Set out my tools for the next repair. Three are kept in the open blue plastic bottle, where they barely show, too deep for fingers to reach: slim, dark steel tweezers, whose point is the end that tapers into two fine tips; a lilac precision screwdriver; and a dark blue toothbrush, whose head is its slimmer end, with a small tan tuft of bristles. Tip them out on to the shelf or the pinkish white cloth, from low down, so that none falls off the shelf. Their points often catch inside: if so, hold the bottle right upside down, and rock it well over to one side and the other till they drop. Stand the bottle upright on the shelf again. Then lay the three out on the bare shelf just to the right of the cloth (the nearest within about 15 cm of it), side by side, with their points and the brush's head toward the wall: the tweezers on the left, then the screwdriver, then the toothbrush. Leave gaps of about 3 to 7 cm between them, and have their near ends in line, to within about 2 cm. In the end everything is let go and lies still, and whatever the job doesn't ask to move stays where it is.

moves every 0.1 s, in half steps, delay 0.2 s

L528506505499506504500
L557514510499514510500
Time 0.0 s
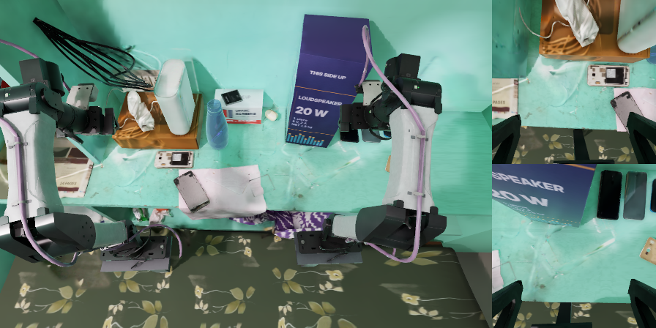C562 R583644360500590544600499502090 L405645355500589545600497505090

L581520513498518514500
L554512510500510511500
L546504510506506514500
L550506511508504515500
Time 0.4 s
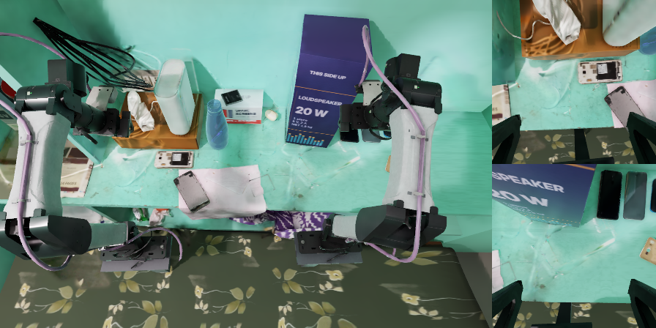C562 R583644360500590544600499502090 L418648357502591542600501491090

L570512513509510517500
L550504511507506513500
L543504516510500512500
L549506518513500512500
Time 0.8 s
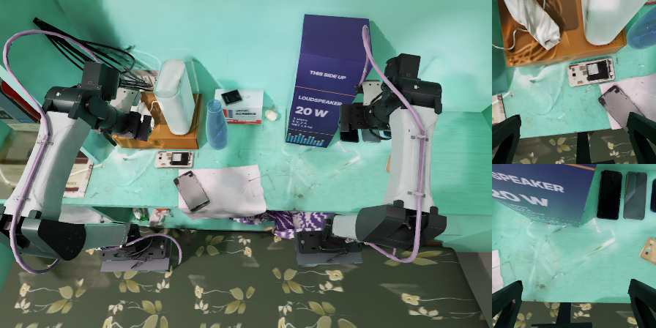C562 R583644360500590544600499502090 L429651358500590544598508483090

L569514521513504515500
L551514518510502512500
L547512523514498511500
L553512522517496511500
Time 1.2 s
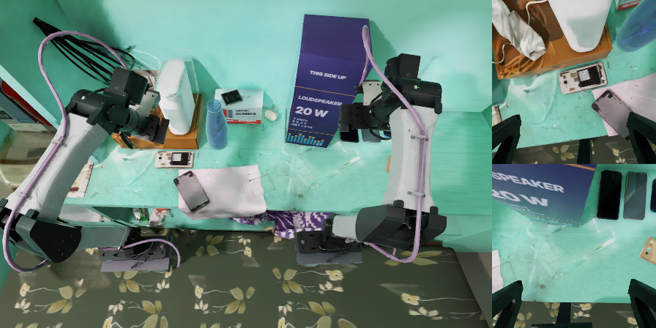C562 R583644360500590544600499502090 L439652359498588548596515477090

L567514525519498512500
L552510521514498508500
L549510524517494508500
L554508524521492506500
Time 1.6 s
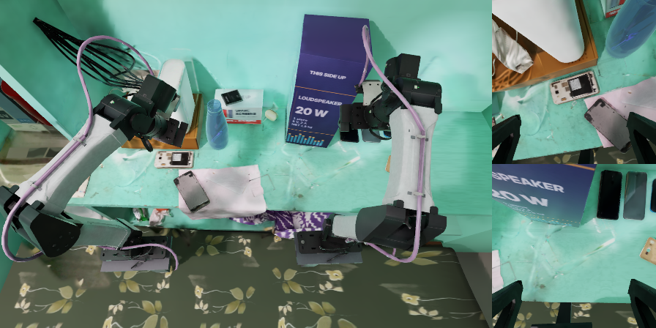C562 R583644360500590544600499502090 L450655361496585553594520474090

L570510525524494506500
L552510521520494505500
L549508524521490504500
L555506527524488504500
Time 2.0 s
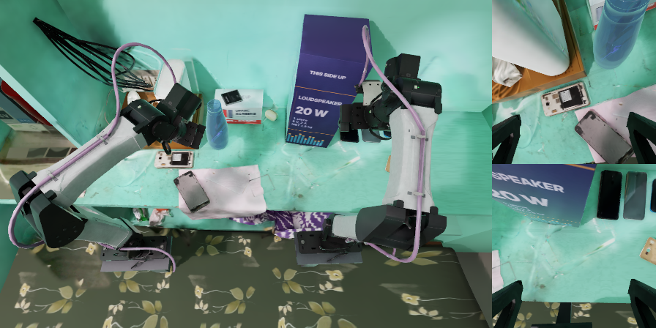C562 R583644360500590544600499502090 L461658363495581559593525474090

L570510528527488503500
L556506522523490502500
L553500528530482498500
L556496534537478496500
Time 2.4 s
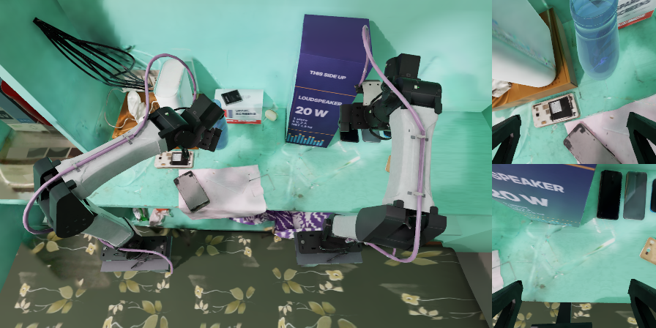C562 R583644360500590544600499502090 L470662365492576564593529477090

L556500534538476495500
L555506535542474493500
L544502541548466490500
L531504543552462489500
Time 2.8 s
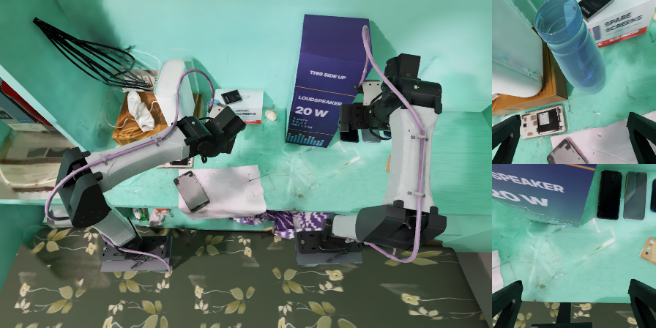C562 R583644360500590544600499502090 L480667368488567573594531487090

L522510540555460488500
L510508536556460487500
L498510534556460487500
L492512531553460487500
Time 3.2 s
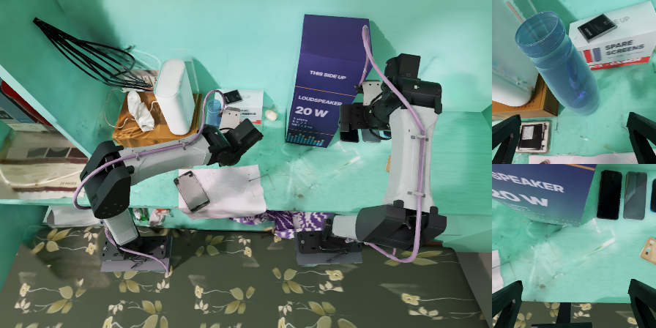C562 R583644360500590544600499502090 L486671373478551583596528508090

L491514530553460487500
L491504519541470492500
L492502514539474493500
L492496512539476493500
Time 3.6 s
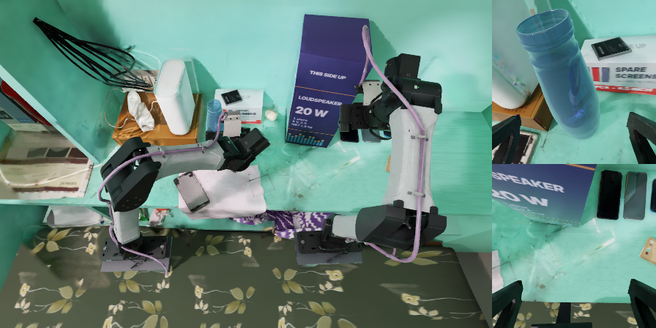C562 R583644360500590544600499502090 L486676378466535587594519529090

L493500513538476495500
L493502507528482499500
L495498506527484498500
L495490509528484496500
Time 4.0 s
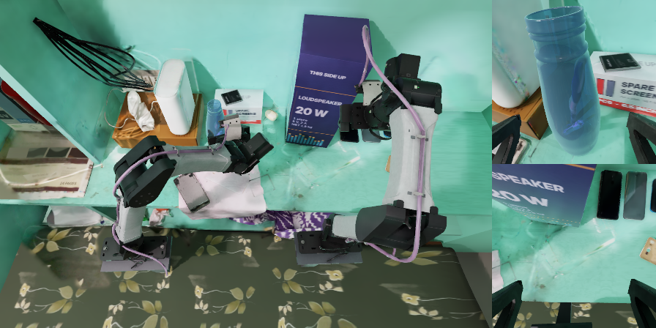C562 R583644360500590544600499502090 L485679380459524588591511539090

L496496510528484496500
L496502510527482498500
L497500509523484499500
L496492504518488501500
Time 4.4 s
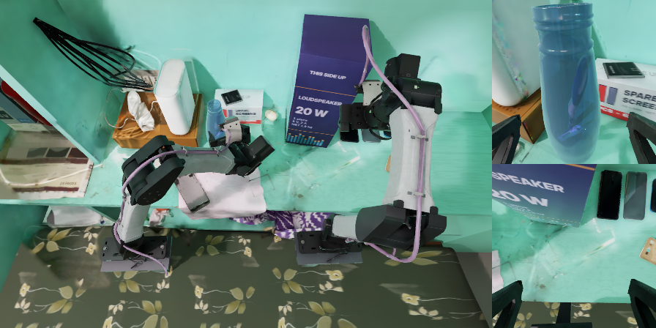C562 R583644360500590544600499502090 L485680381455516588589504545090

L492488500513492504500
L491488497509494505500
L491492497507494507500
L490494496505494510500
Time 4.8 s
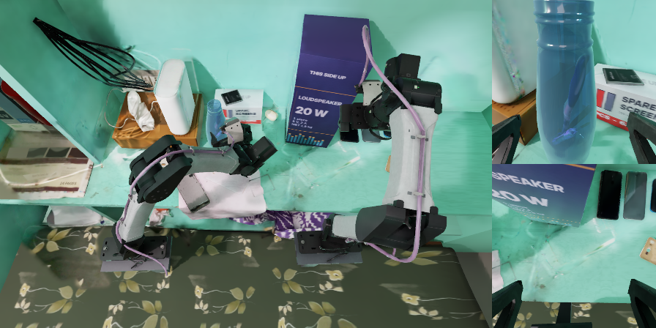C562 R583644360500590544600499502090 L486679382453513587588497548090

L490494496503496508500
L494498497503496508500
L496500499500498506500
hold
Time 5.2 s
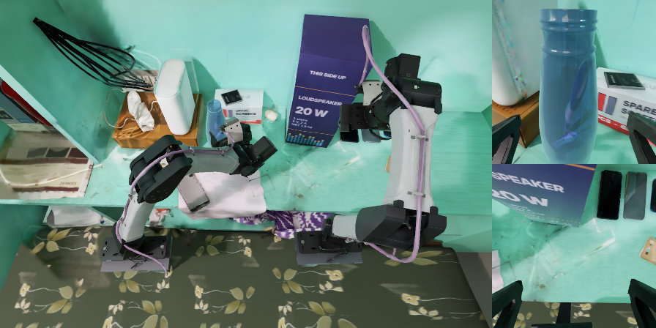C562 R583644360500590544600499502090 L485678382452510587587498549090

hold
hold
hold
hold
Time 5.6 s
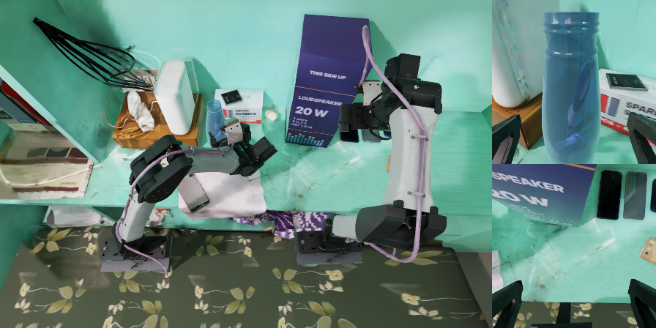C562 R583644360500590544600499502090 L485679381451509587587500549090

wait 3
L489508520500494500500
L476516540500488500500
L469522550500484500500
L462520552500484500500
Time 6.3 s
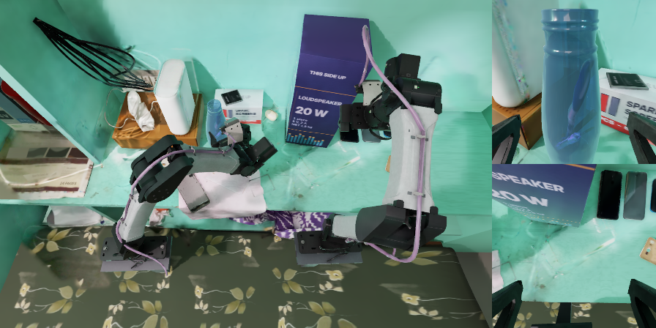C562 R583644360500590544600499502090 L485680383450509586586500551090

L469516542501488499500
L473512535501490499500
L477512533503490497500
L477514536501490499500
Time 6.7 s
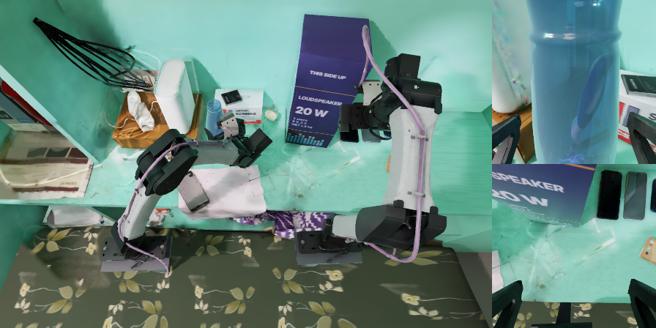C562 R583644360500590544600499502090 L479683390443509581582501557090

L484508526501492499500
L489502514
L497496506503498497470
L497496503503500497470
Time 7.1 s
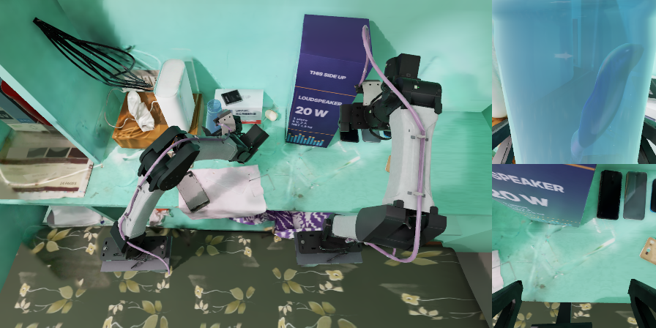C562 R583644360500590544600499502090 L476686394439509579579502561090

L497496503501500499484
L497496503501500499488
L496496502501500499488
L496498502501500499488
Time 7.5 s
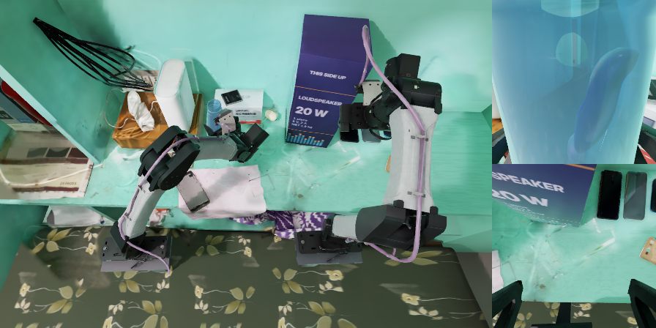C562 R583644360500590543600499502090 L476686395439509579579501561073

L496476499
L496456499
L496438499
L497418500
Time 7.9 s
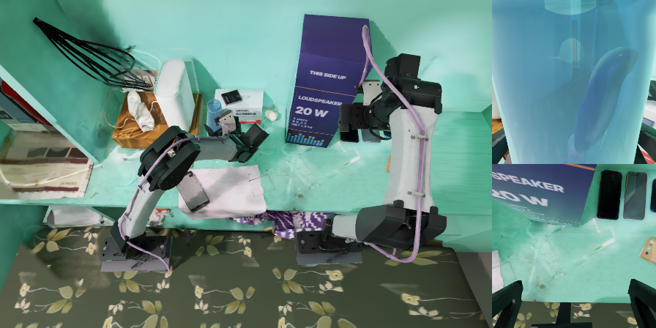C562 R583644360500590543600499502090 L476686394439508579579501561072

L499424501503500494490
L503436503504500493490
L503454503503500494490
L501466501503500494490
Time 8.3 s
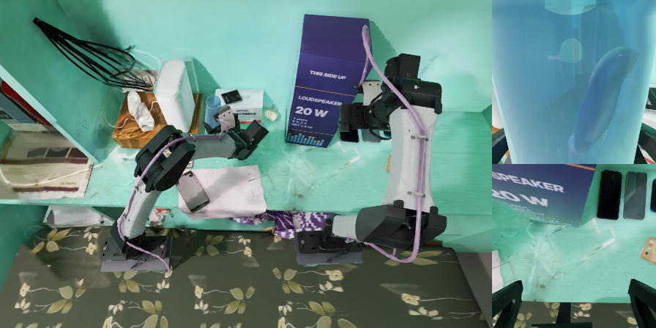C562 R583644360500590543600499502090 L476680394439508579579503561072

L501468501504500493490
L503468503505500491490
L503470503505500491490
L501474501504500493490
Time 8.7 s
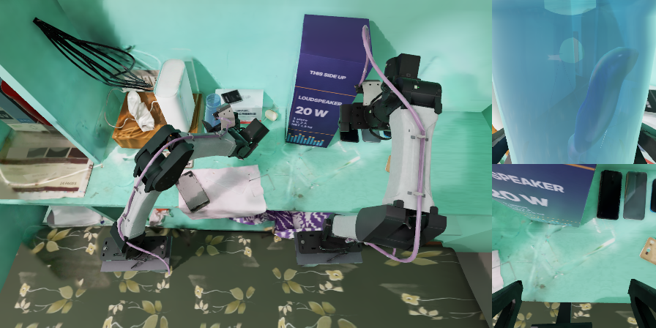C562 R583644360500590543600499502090 L476679394439509579579504561072

L500484500
L500496500
hold
L500506500
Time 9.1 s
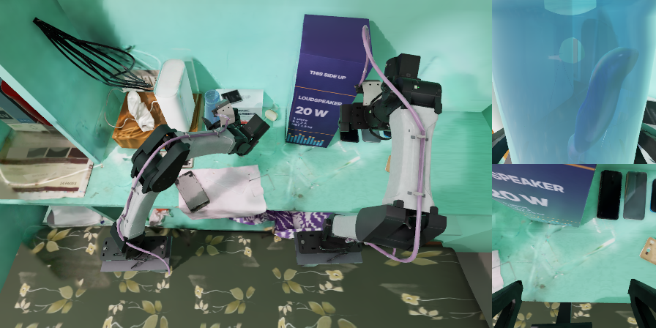C562 R583644360500590543600499502090 L476675394439509579579500561072

L501504501
L501504501
L501504501
L500504500
L500506500
L500506500
L500506500
L508506480490506513490
L517508458482512525490
L524508440474518536490
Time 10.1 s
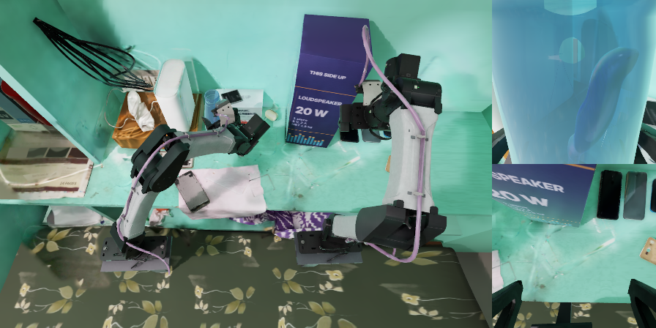C562 R583644360500590543600499502090 L476675394439509579579500561072

L530500427472522542490
L532490428472524542490
L525486433473522543490
L512494440472518548490
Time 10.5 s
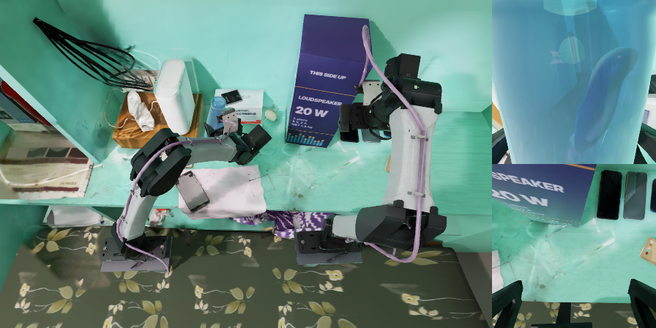C562 R583644360500590543600499502090 L480677386445510583583522552072

L508502445470518549490
L503510448470516552490
L498514449472516553490
L493518455472514553490
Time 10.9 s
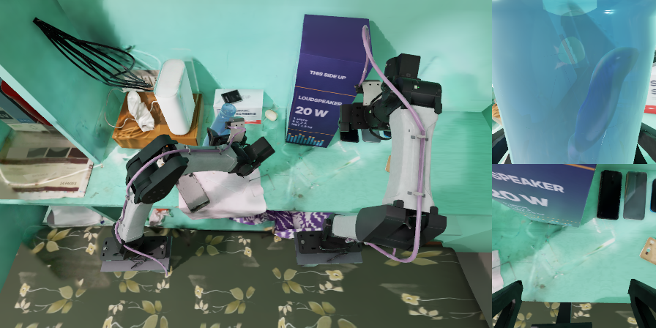C562 R583644360500590543600499502090 L482678378451510587580544540072

L489520459472512553490
L490520464473512552490
L489520465473512552490
L489522465473512555490
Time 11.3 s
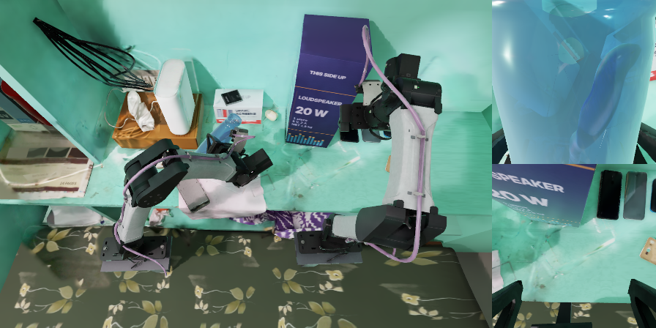C562 R583644360500590543600499502090 L481682373454511588569567528072

L492518468475512553490
L496516469475512553490
L498516470475512553490
L499516472475512553490
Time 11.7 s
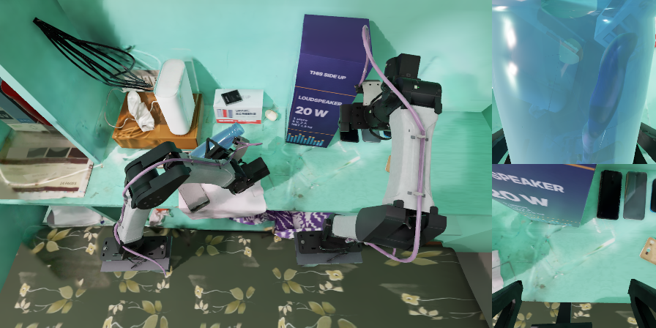C562 R583644360500590543600499502090 L479686369455511589551585515072

L498520473475510556490
L498522473472510559490
L501526476472510562490
L506528479472512562490
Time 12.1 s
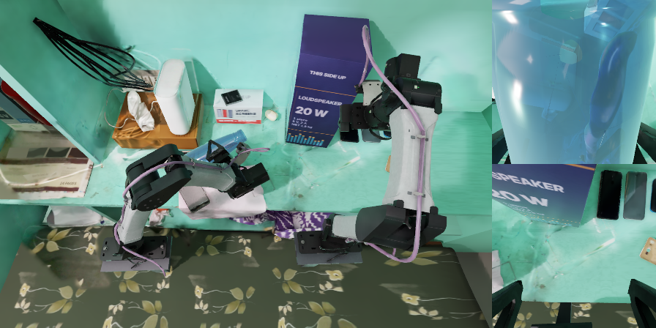C562 R583644360500590543600499502090 L479687366457512589533594503072

L507530481472512562490
L508528486472510562490
L505530489471508563490
L507530493471508563490
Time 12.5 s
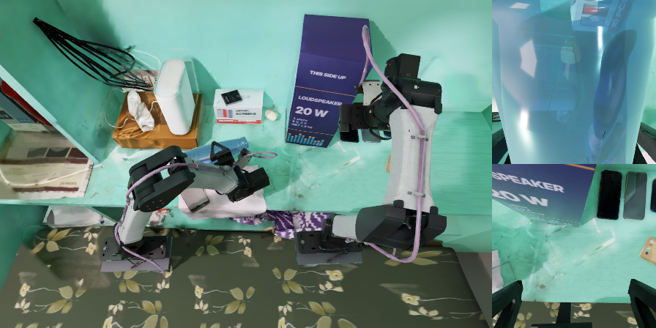C562 R583644360500590543600499502090 L480688365458512590509599491072

L507526493472506562490
L508520494475506559490
L510518495475506556490
L504514493478506553490
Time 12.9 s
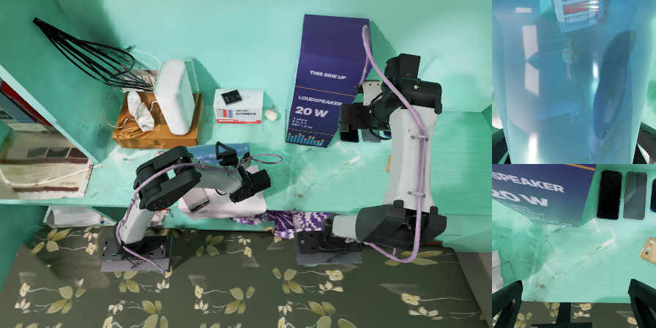C562 R583644360500590543600499502090 L482690366457512589486597480072

L505512494477506550490
L507510496479506546490
L507512496482506543490
L507512496481506540490
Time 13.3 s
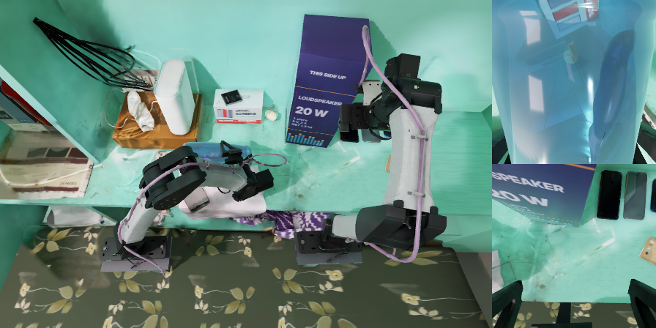C562 R583644360500590543600499502090 L483690366456512589469591472072

L507512496481504540490
L507512498483504539490
L506512497481504540490
L484510493480504544490
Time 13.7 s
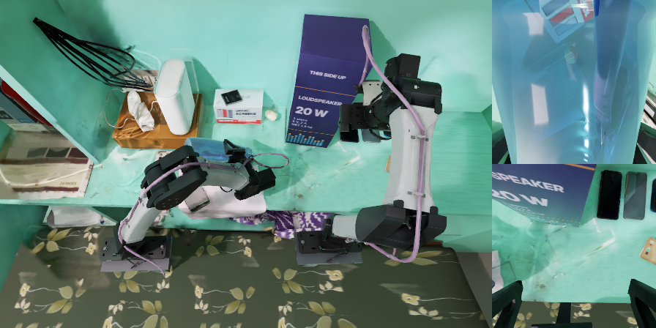C562 R583644360500590543600499502090 L485689367456512589458584467072

L470506491479502546490
L457502487480502544490
L452496487483500539490
L452488487485500533490
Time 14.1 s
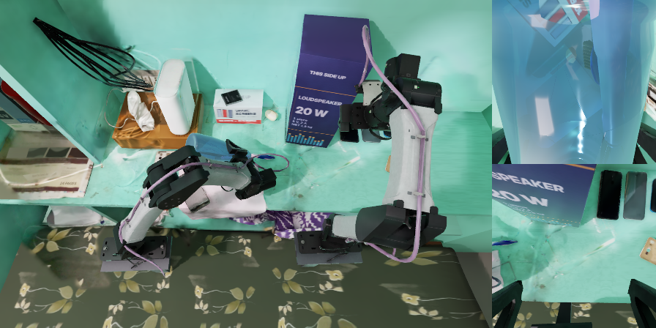C562 R583644360500590543600499502090 L483690366455512588444573461072

L469482492492500520490
L471484492493500519490
L474488492492500517490
L470490491492500520490
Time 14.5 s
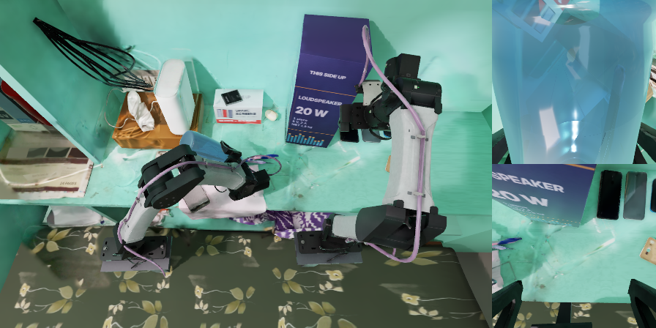C562 R583644360500590543600499502090 L479689366453512587437565457072

L469488492492500520490
L470488491492500517490
L470488491492500517490
L477492492495500514490
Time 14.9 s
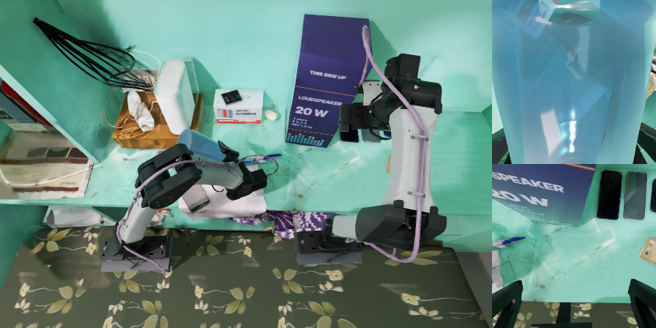C562 R583644360500590543600499502090 L475688365452512587434560455072

L484494493496500510490
L487496493496502510490
L487496493496502510490
L489496495497502509490
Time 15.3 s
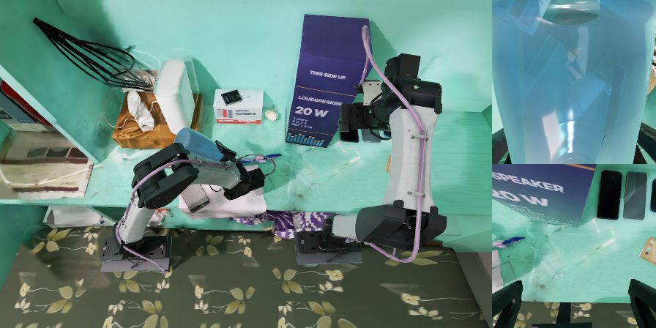C562 R583644360500590543600499502090 L474688365451512587433558454072

L491496497499500507490
L493496496
L494498497
L496498499
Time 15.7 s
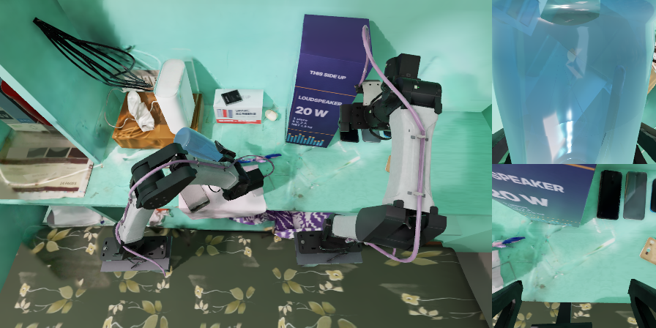C562 R583644360500590543600499502090 L473687364451512587431555453072

hold
hold
hold
L508496529495496511490
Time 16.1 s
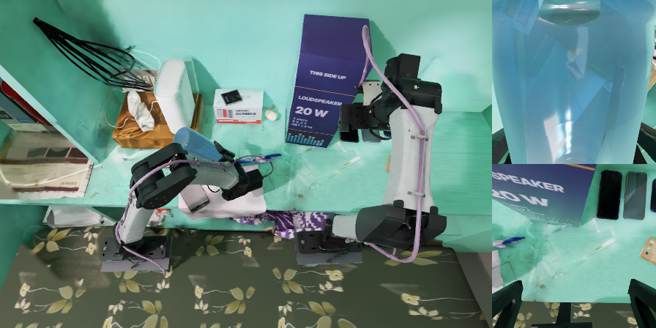C562 R583644360500590543600499502090 L472687364451512586431555453072

L514492558488490522490
L519494562487490523490
L522502567478490535490
L522510564470492546490
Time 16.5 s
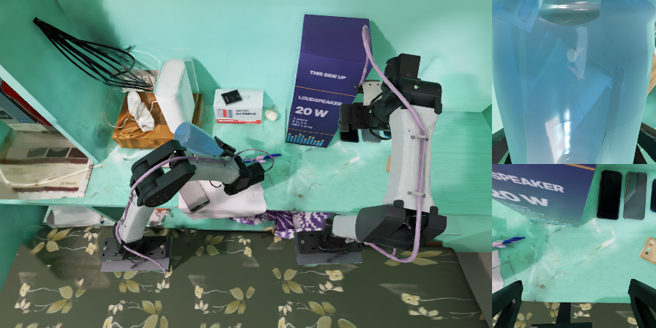C562 R583644360500590543600499502090 L474684371447512584432553449072

L517512549473494540490
L517510543470498543490
L518510536465500549490
L532510539462502552490
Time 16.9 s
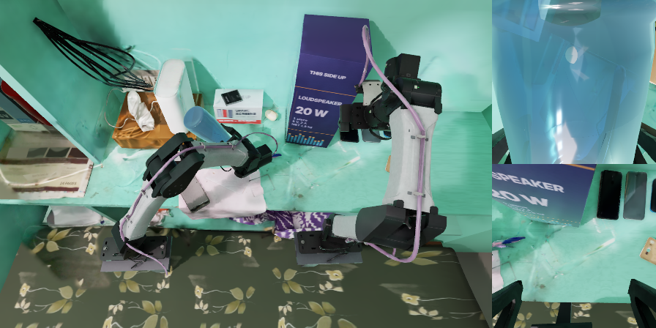C562 R583644360500590543600499502090 L477683381441511580428538442072

L537512537459504555490
L532518530456504558490
L531520529455506559490
L532524530455506559490
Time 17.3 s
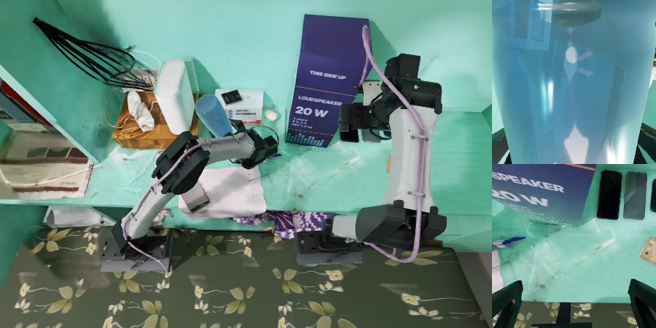C562 R583644360500590543600499502090 L483682387440511579422514439072

L529526527455506559490
L533530529455506559490
L533534529455506559490
L517528516466504545490
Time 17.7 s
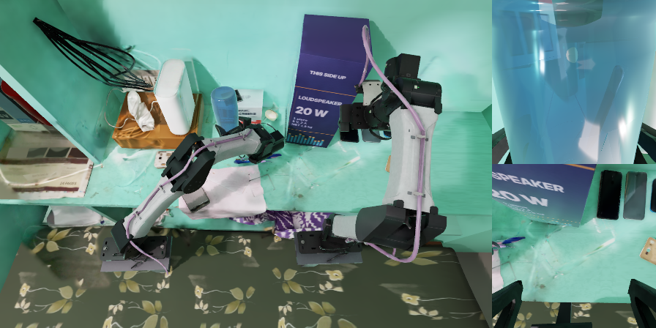C562 R583644360500590543600499502090 L488682392439511579421486441072

L503522506477502530490
L483508492493498507490
L474500484510496487490
L465496476520496472490
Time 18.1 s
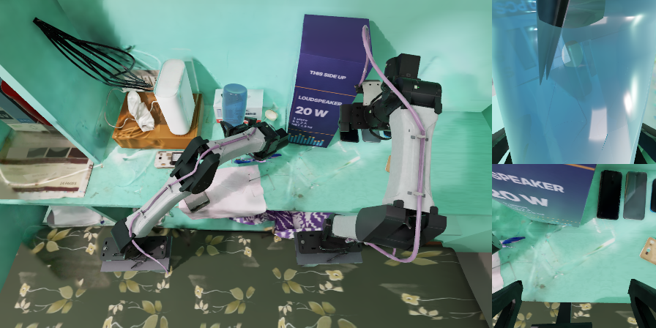C562 R583644360500590543600499502090 L490684394439511578423469444072

L462490470527494460490
L465482461532496451490
L468478456536498444490
L467476442532502448490
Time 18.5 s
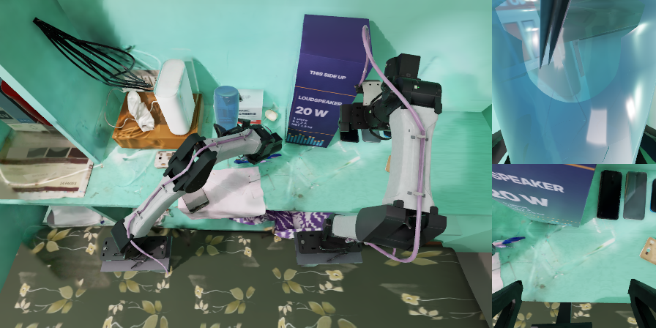C562 R583644360500590543600499502090 L484682390438508578422483440072

L473472436531504450490
L480476431528508452490
L481488427526510455490
L477502426521510457490
